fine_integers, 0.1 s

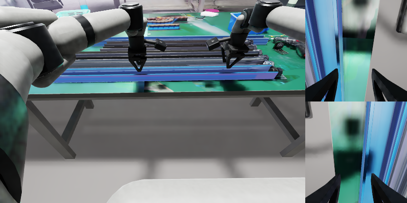R 631 -254 115, 5 0 -100, 100 3 5, 42. L 620 121 117, 6 0 -100, -100 -4 -6, 46. Base. Camera 65 61 463, 70 1 -71, -1 -100 -2
63139,-25362,11497,21622,22227,567,4182,61956,12112,11692,-22349,21551,-653,4613,0,0,0

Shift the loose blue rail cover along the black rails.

63130,-25378,11477,21626,22227,565,4197,61953,12103,11693,-22348,21554,-654,4600,987,-12,0
